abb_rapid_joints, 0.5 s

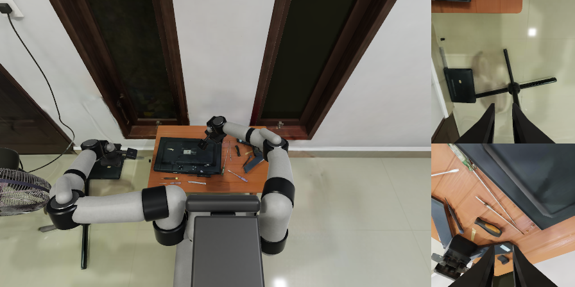R joints -69 9 -77 -69 -24 11 -82, 500 -2 140, 2 -25 -97, 71 69 -16, 17. L joints -66 94 -73 -100 0 -5 -65, 322 463 223, 1 0 -100, -100 0 -1, 17. Camera -192 20 1191, 54 0 -84, 1 -100 1
T_ROB_R: MoveAbsJ [-69.0,8.6,-77.0,-69.0,-23.9,10.9,-82.3], vmax, fine, tool0;
T_ROB_R: g_MoveTo 17.4;
T_ROB_L: MoveAbsJ [-66.5,94.5,-73.2,-100.0,0.1,-5.0,-64.7], vmax, fine, tool0;
T_ROB_L: g_MoveTo 17.2;

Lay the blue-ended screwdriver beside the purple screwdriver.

T_ROB_R: MoveAbsJ [-62.2,24.8,-86.3,-69.8,-31.2,-5.2,-65.4], vmax, fine, tool0;
T_ROB_R: g_MoveTo 17.0;
T_ROB_L: g_MoveTo 17.6;
